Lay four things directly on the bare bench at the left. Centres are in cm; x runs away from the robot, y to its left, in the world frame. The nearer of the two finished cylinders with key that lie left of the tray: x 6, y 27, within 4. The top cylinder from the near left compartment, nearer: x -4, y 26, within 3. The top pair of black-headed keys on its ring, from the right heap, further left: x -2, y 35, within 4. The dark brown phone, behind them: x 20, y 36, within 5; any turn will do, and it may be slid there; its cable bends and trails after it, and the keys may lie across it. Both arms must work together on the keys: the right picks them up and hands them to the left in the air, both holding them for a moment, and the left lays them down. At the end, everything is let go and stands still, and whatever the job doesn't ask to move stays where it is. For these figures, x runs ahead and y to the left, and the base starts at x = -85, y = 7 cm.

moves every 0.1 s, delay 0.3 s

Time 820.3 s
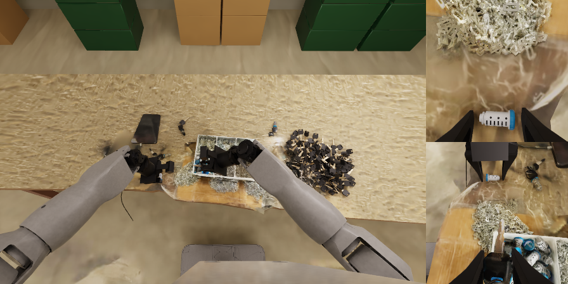C563 R489696324423564499500501600026e593645237 L445720321527596500504499400049e393622229 E500563

hold
L500492500
L500484500
L501474500500500497487
L500467500500500495487
L499466500500500490493
L504466498500501486500
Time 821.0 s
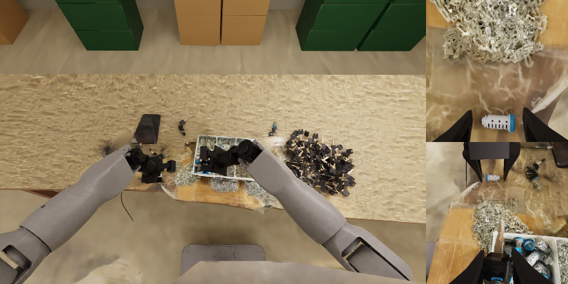C563 R489696324423564499500501600026e593645237 L448715322530596501504500400044e391621229 E500563

L508469496500501484500
L509470495499501484500
L514473496499501483500
L518475498500502483500
L526480499500502484500
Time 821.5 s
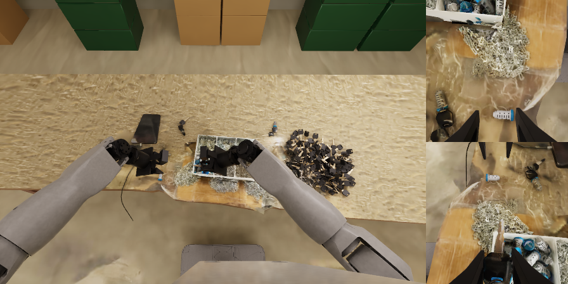C563 R489696324423564499500501600026e593645237 L452698323552585502503501400035e387617226 E500563

L528486499499501486500
L525491499499501489500
L521495498499501491500
L516497499499500493500
L515498500499500494500
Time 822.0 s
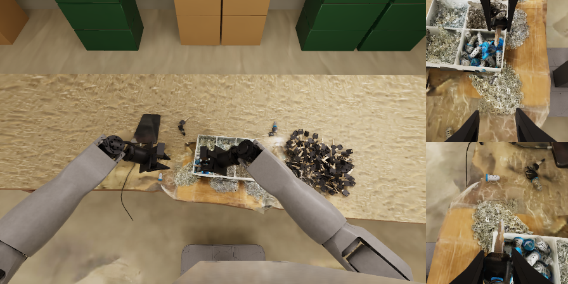C563 R489696324423564499500501600026e593645237 L463687324573569502501501400035e388618225 E500563

L513497500500500495500
L510497499500500496500
L506498500
L506498500499501498500
L506498500499501497500
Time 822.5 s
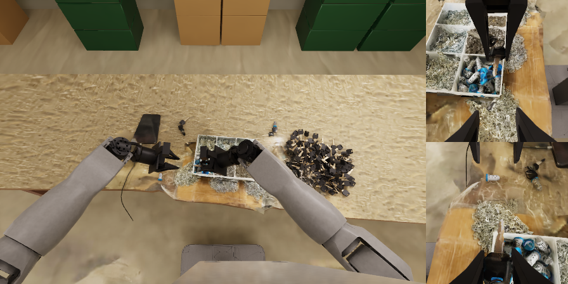C563 R489696324423564499500501600025e593645237 L470686324579561501501501400035e392622225 E500563

L507498500500500497500
L508498500500500497500
L506498499
L502499500
hold
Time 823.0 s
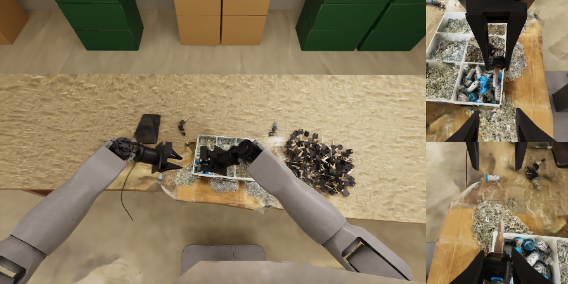C563 R489696324423564499500501600025e593645237 L473686324582558501500501400035e394623225 E500563

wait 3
L509504500500503500500
L518508502500506500500
L516505503500505500500
L516503504500503499500
L512505503500502500500
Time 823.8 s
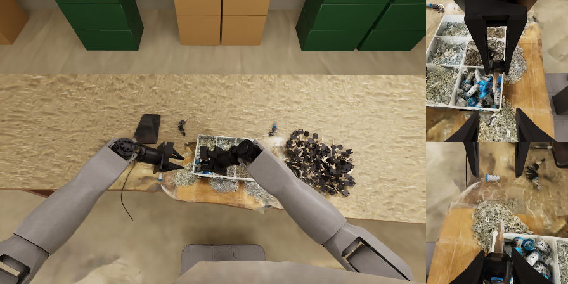C563 R489696324423564499500501600025e593645237 L476688324582558498497500400035e396625226 E500563

L511507502500502501500
L511505502500502500500
L511503501
L506502501500502500500
L504502500
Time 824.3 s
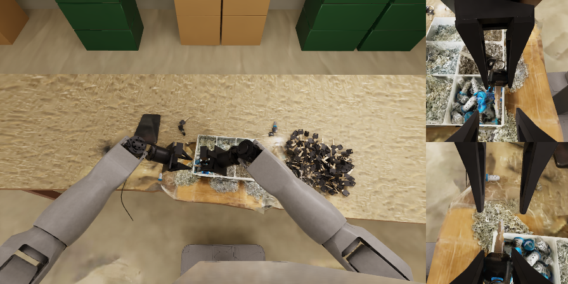C563 R489696324423564499500501600025e593645237 L482691325582557494493500400035e400628230 E500563

L505502500
L507503500
L507504499
L505503500
L502500501501499500494
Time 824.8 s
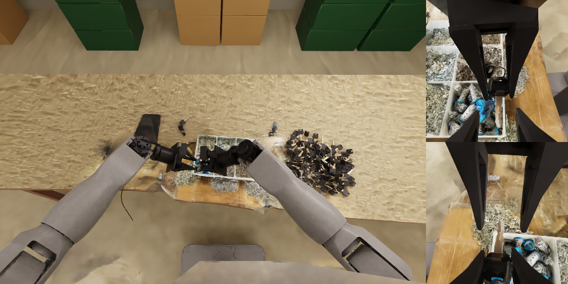C563 R489696324423564499500501600025e593645237 L485692324582557493491500400035e403629232 E500563

L500499502501499500494
L500499500500500501488
L499500500500500501488
L499499500500500500488
L499499499500500500489
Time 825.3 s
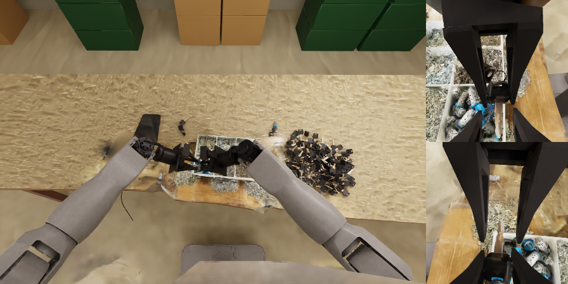C563 R489696324423564499500501600025e593645237 L487694325582557493492500400026e404630232 E500563

L500499500500500500491
L500499500500500500494
L500499500500500500495
L499499500500500500495
L500499500500500500495
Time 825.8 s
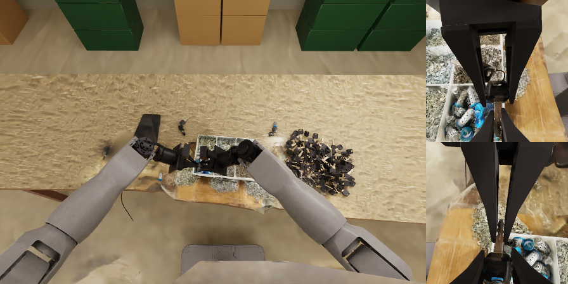C563 R489696324423564499500501600025e593645237 L487694324582557493491500400007e404630232 E500563

L500499500500500500504
hold
hold
hold
R500500500500499500518
R500499500500499500518
R499498501500500500516
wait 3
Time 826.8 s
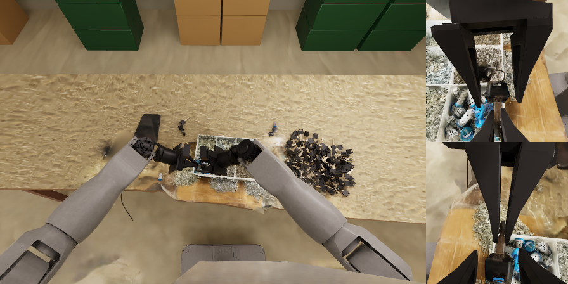C563 R489695324423564498499501600041e593645237 L487694324582557493491500400007e404630232 E500563

hold
R508493500
R516486500
R527482499 L489499500500498500500
R536482501 L477499499500496500500
R535486499 L472500498500495500500
R533489498 L465502497500495500500
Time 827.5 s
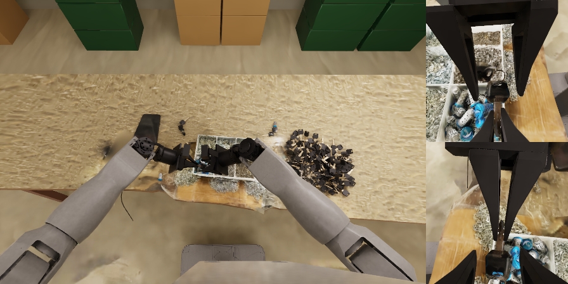C563 R493690324423564499499500600041e597644236 L486694325582557493492500400007e403629231 E500563

R532490498 L463503497500494500500
R533490498 L461504497500493500500
R523494498 L472503496500495500500
R521495498 L473505496499496500500
R521493498 L469506497500495500500
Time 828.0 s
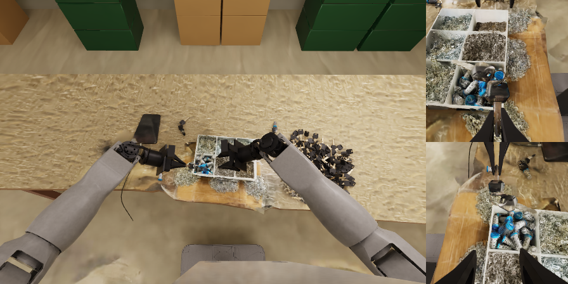C563 R509685325423564499500501600041e608641234 L471694324583556502502501400007e397626226 E500563

R524491497 L462507498500493500500
R519494499 L472507496499495500500
R515496500 L471509496499495500500
R510496498 L469509498500494499500
R508494497 L464509499501493500500
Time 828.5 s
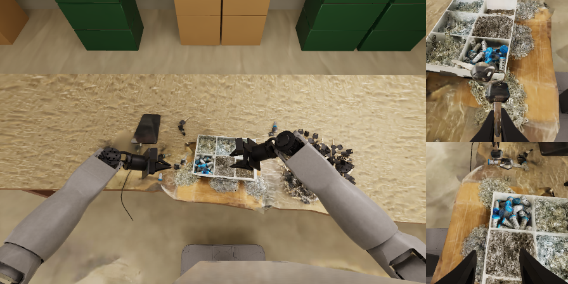C563 R520682325424565500500501600041e615639232 L456697323582556509511500401007e393623220 E500563

R506496497 L474509496500495501500
R504498499 L472509496499495500500
R501498500 L469509498500494499500
R499498499 L464510500500494499500
R500498499 L473508498500496500500
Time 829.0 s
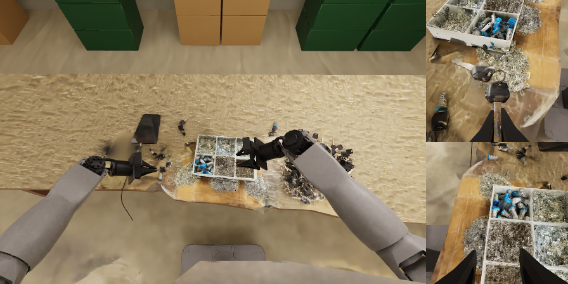C563 R524681325424565499500501600041e618638231 L443701322582555517520500402007e390621217 E500563

R500498499 L474510497500495500500
R500498499 L472511498500495500500
L467513499499494500500
L475510499499495500500e505504499
L484510500e508506501
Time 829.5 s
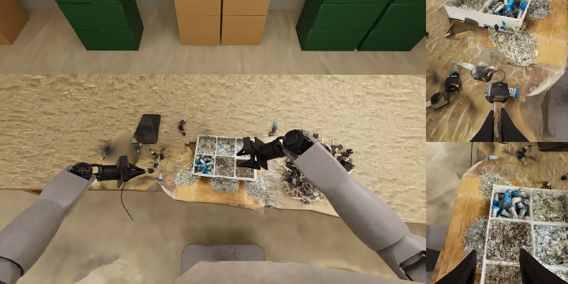C563 R523681325424565499499501600041e618638231 L429706322581554524528501404007e390621216 E500563

L491514499
L496517497500499499500
L496512499
L495508501
L495505503
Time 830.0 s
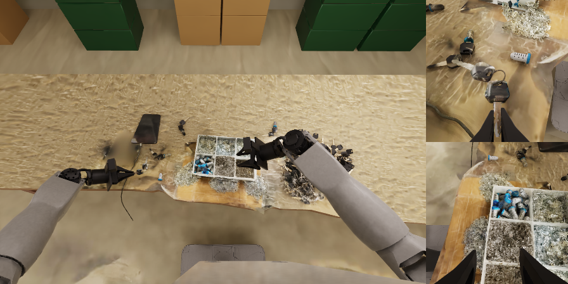C563 R523681325424565499499501600041e618638231 L418713321579554529534500406007e391622217 E500563

L498504503
L500505501
L502507500
L502508499
L502505500
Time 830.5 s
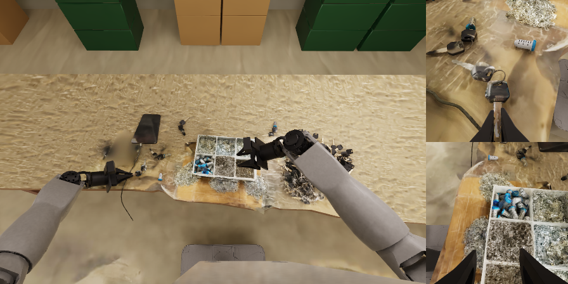C563 R523681325424565499499501600041e618638231 L416716322579554530535501406007e394624219 E500563

hold
hold
hold
hold
hold
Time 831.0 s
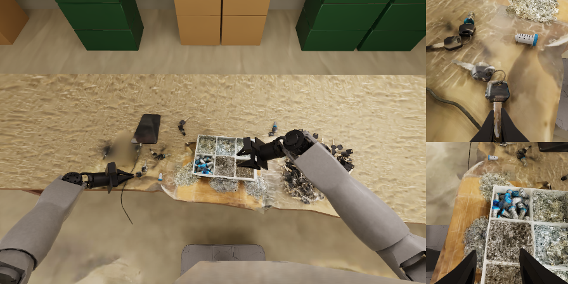C563 R523681325424565499499501600041e618638231 L416718322579554530535501406007e395625220 E500563

hold
hold
hold
hold
hold
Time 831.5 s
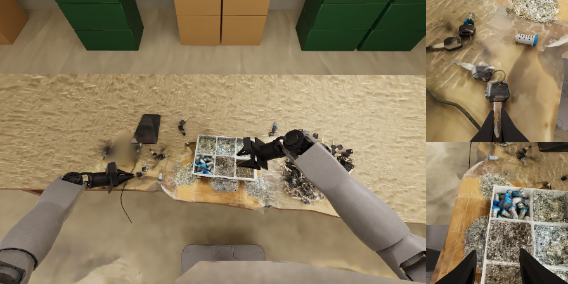C563 R523681325424565499499501600041e618638231 L416718322579554530535501406007e395625220 E500563

L500499500500500500526
L500499499500500500526
L500499500500499500517
hold
hold
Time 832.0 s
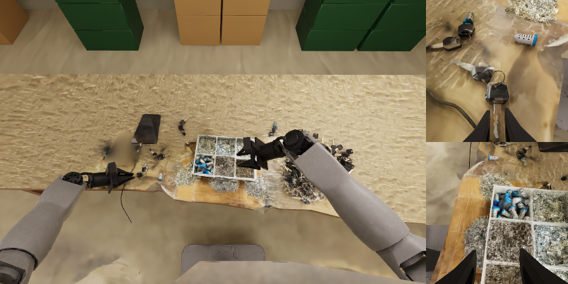C563 R523681325424565499499501600041e618638231 L416718322579554529534501406029e395625220 E500563

hold
hold
L496487499
L494475499
L489458496
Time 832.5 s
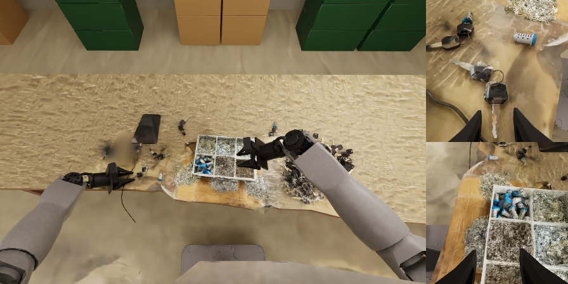C563 R523681325424565499499501600041e618638231 L416719321579554529534500406031e394624219 E500563

L479446496
L479450495
L484461494
L493480495
L500495495
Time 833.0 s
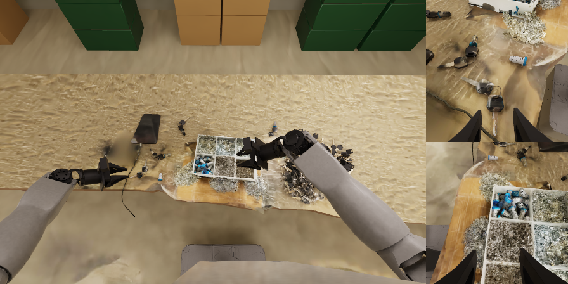C563 R523681325424565499499501600041e618638231 L412699320579553530535501406031e386617212 E500563

L503501497
hold
hold
hold
hold
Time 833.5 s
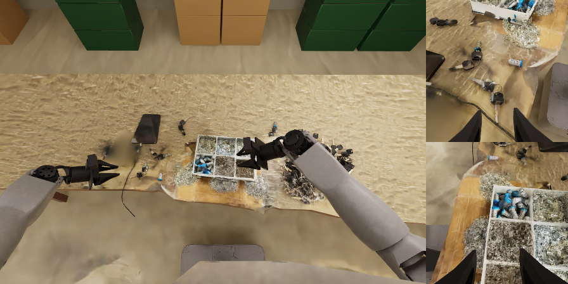C563 R523681325424565499499501600041e618638231 L410695319579554529535501406031e381612209 E500563

hold
hold
hold
hold
hold
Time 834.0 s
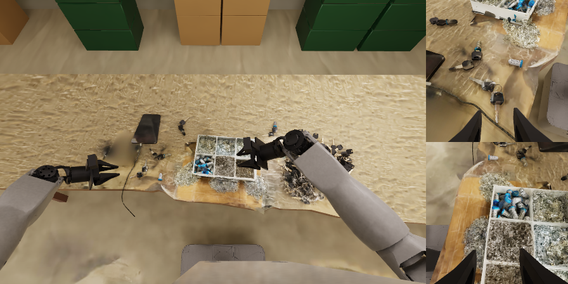C563 R523681325424565499499501600041e618638231 L410695319579554530535501406031e381612209 E500563

hold
hold
hold
hold
hold
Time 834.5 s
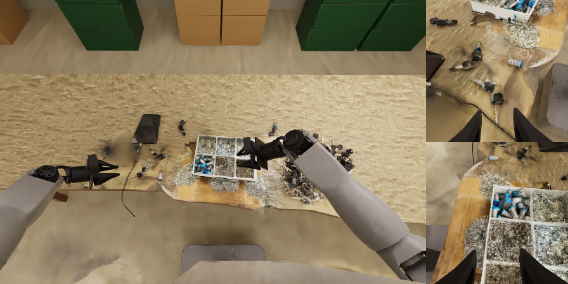C563 R523681325424565499499501600041e618638231 L410695319579554530535501406031e381612209 E500563

done
